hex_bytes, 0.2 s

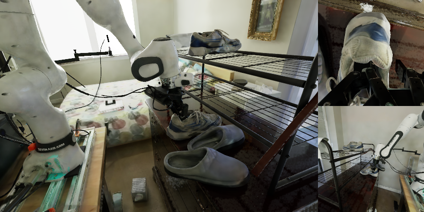R 65 352 627, 16 98 13, -54 -2 84, 40. Camera 427, -3 42 91, 100 7 0

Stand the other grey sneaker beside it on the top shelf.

7FF7FE80E8008008008B6
